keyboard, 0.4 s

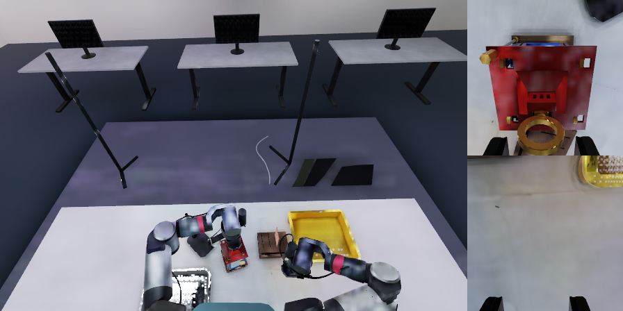R 244 1156 321, 0 100 0, 100 1 -1, 45. L -40 1104 452, 1 100 1, -31 0 95, 45. Camera 1337, -2 73 69, 100 3 0

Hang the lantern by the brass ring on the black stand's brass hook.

L> a1 f5
